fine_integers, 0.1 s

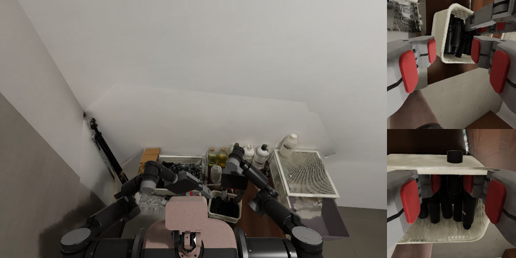R 347 -238 58, -20 -1 -98, -22 -97 5, 41. L 320 -66 182, 1 -56 -83, -2 -83 56, 62. Camera -126 -27 1223, 69 2 -73, 0 -100 -2
34714,-23760,5801,30780,-3471,-3024,4139,32024,-6586,18227,25431,-168,189,6190

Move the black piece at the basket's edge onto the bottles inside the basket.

34668,-23548,5925,30805,-3417,-3059,4140,32015,-6598,18229,25429,-172,188,6479
